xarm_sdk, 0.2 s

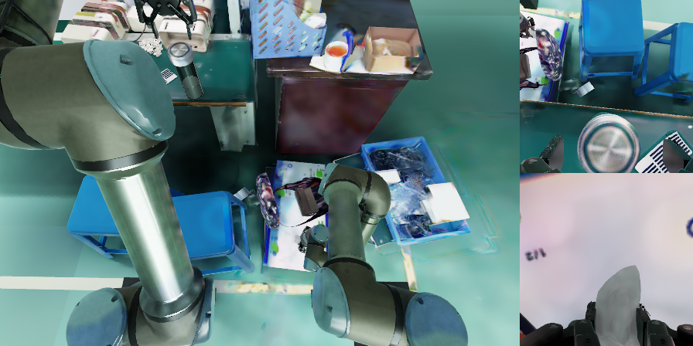R 282 -202 155, 4 13 -99, -95 31 0, 36. L 715 267 1035, -18 3 -98, -9 99 4, 88. Camera 71 7 1531, 40 1 -91, 1 -100 -1
right.set_servo_cartesian([281.7, -201.9, 155.4, 179.9, 7.7, -107.9])
right.set_gripper_position(352)
left.set_servo_cartesian([715.2, 267.3, 1034.7, 177.5, -9.9, -174.1])
left.set_gripper_position(850)

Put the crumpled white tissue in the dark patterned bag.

right.set_servo_cartesian([290.9, -199.8, 206.5, 179.9, 7.7, -107.2])
right.set_gripper_position(3)
left.set_servo_cartesian([715.3, 267.2, 1034.5, 177.5, -10.0, -174.1])
